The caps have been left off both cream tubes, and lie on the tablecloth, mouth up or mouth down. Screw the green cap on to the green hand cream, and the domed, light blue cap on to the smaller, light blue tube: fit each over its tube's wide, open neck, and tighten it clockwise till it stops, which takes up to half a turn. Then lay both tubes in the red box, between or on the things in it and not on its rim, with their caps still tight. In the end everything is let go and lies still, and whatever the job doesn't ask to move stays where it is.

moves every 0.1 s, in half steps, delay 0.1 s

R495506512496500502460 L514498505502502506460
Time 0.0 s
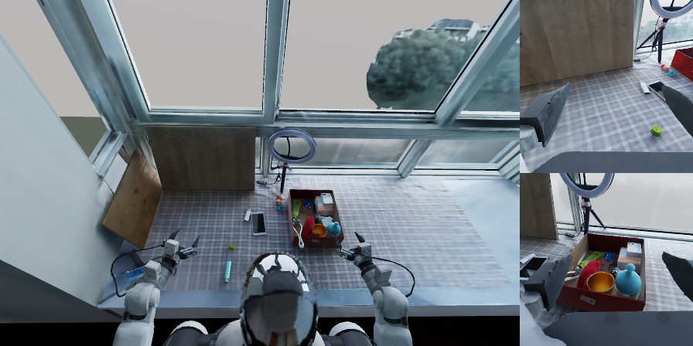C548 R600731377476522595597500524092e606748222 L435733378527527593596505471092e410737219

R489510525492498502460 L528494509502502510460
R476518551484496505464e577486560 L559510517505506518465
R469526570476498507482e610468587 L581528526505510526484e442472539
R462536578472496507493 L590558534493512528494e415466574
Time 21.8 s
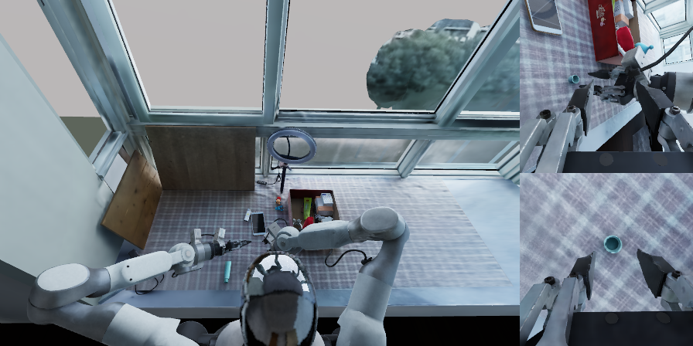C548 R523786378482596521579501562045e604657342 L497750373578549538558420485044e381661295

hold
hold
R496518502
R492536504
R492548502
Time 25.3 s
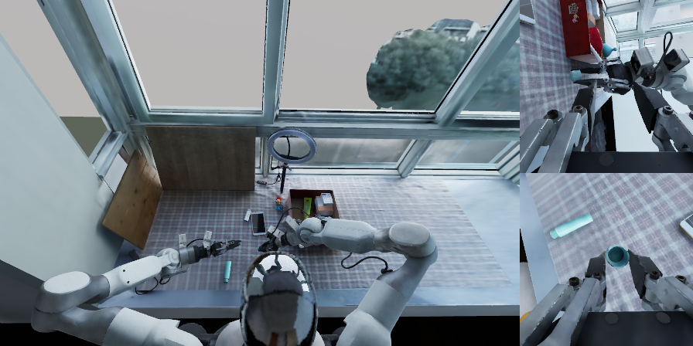C548 R507767376429570504535530589024e624665331 L488747372593518531522403490038e378672293

R466440510512476545490 L470502503493504476500
R466444510514478547490 L470502501493506476500
R467444512514478549490e504572510 L470500503493506476500
R464448508514480549490e497580514 L474498505495508476500
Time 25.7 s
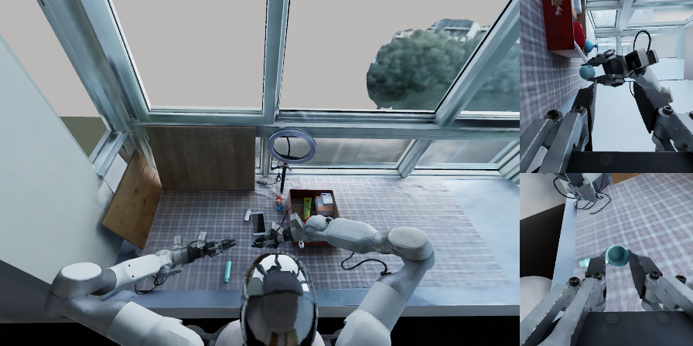C548 R499754375409541492505529596024e626674331 L482745372596501527503400495038e380675301

R463446512516484549490 L476498505495508476500
R456452506516486547490 L486496507493508478500
R452454506514488545490 L496496506493508478500e513536529
R460468504510492534490 L504496506495506484500e507534516
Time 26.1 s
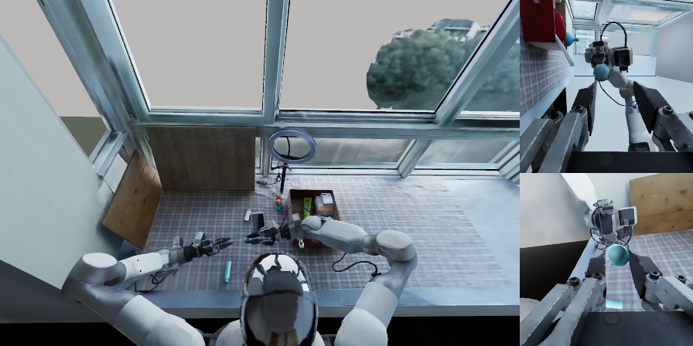C548 R491742374402508482484515597024e623689335 L479743372597485521484401500038e384680310

R468480506507496522490e480558509 L504500504498504490500
R484488507505500512490e494538498
R496494508
R502498506
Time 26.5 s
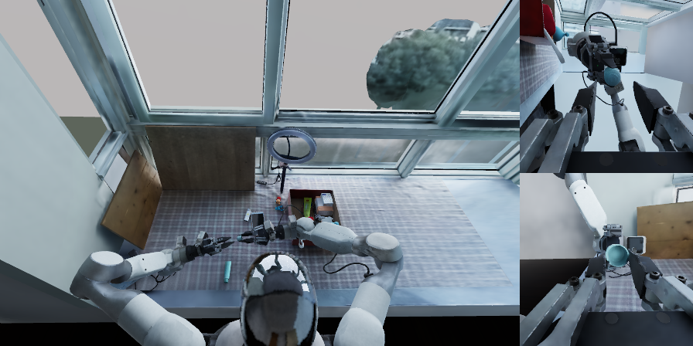C548 R486739374402495479479509597024e618698337 L480743373596479519478402502038e385684313

R500498506
R500496504
R500496504
hold
hold
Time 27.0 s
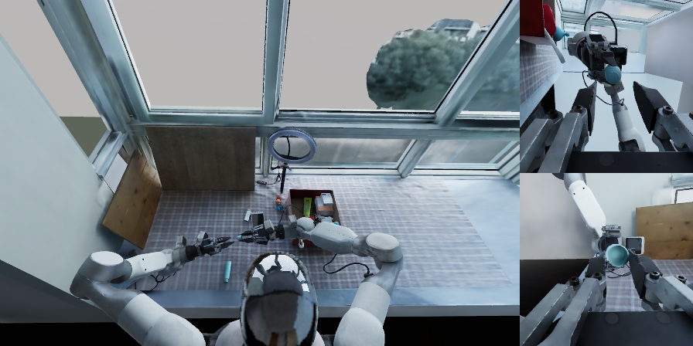C548 R486739374402495480479508597024e618698337 L480743373596479519478402502038e385684313

hold
L510496502498496502500
L520492501496494504500
L534486500498494504500
L542488502e493500488
L536490502e498506496
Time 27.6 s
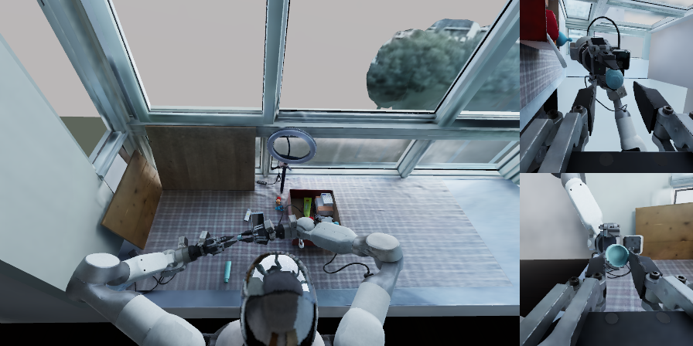C548 R486739374402495480479508597024e618698337 L484742374596482523481402503038e384683311

L526492505
L514496501
L508498498
hold
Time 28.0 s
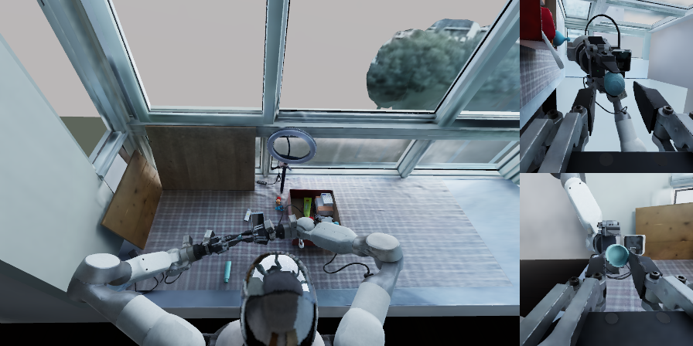C548 R486739374402495480479508597024e618698337 L488740374596482523481402503038e384684311

hold
L502500500500500500463
L502500500500500500463
L502500500500500500474
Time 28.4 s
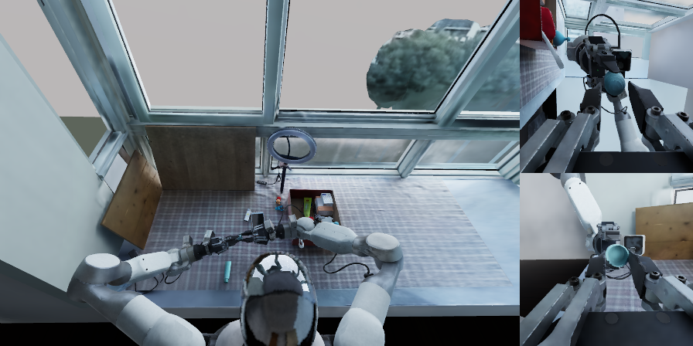C548 R486739374402495480479508597024e618698337 L489740374596482523481402503025e384684311

L502500500500500500478
L500500500500500500478
L500500500498500500478
hold
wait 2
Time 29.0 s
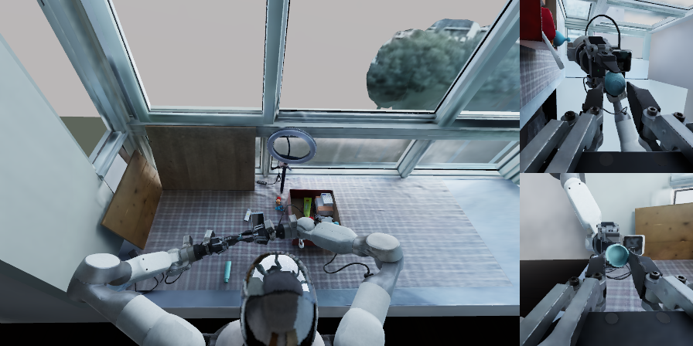C548 R486739375402495480479508598024e619698337 L489740374596482523481402503023e384684311

hold
R506502502500498500516
R514502501500498500516
R522512505508500494513 L496500500
R528522503513500487506 L492500500
R510540494527498479500e515488489 L480504503
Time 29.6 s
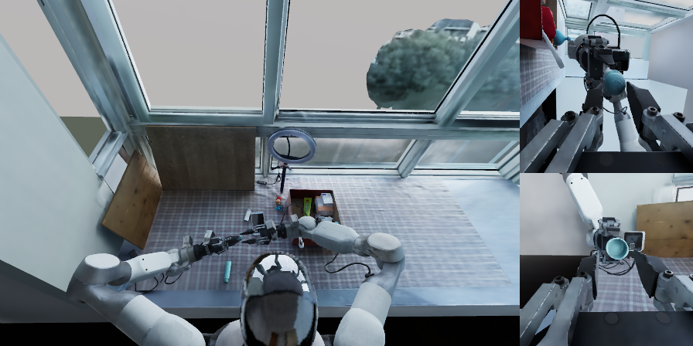C548 R489740375402499478478505598037e619697337 L489740374596482523481402504023e384684311

R489558483539496470500e508486496 L468508506502500502490
R467558474543492470500 L459512514504498506490
R456560468545488468500 L457514520506496508490
R452562462544482464500 L461510528511494512490
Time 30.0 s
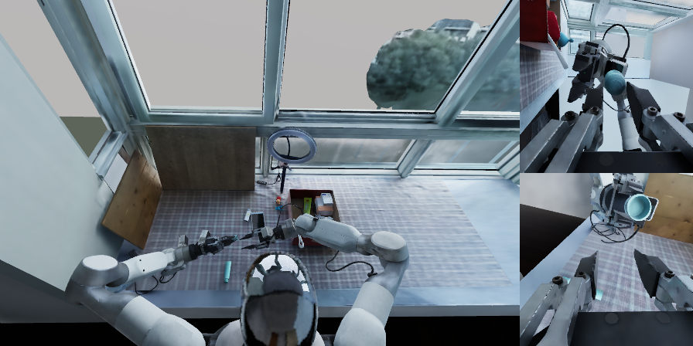C548 R486753371406526479474482595038e620692337 L483742375596484523483402502023e383683309

R456558462544478464500 L465510532513494515490e489498479
R460554468542476466500e452472532 L470510536515494519490e491498480
R464556468538474464500e444476533 L472508539515494519490
R467548472536472464500 L476506539515494517490
